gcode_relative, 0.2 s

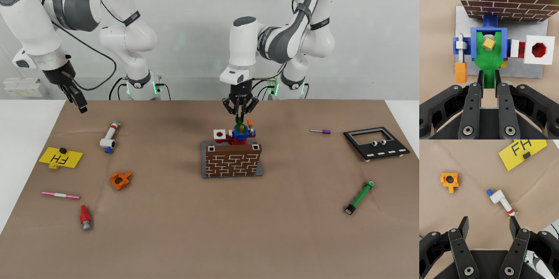R 481 -463 296, 0 -1 -100, -70 -72 1, 66. L 426 78 170, 31 3 -95, 10 -100 0, 18. Camera 1058 -40 876, -60 1 -80, 0 100 1

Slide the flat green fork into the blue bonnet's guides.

T2 G91 G1 X-1.5 Y0.3 Z0.0 A0.0 B0.0 C0.0 S0.0
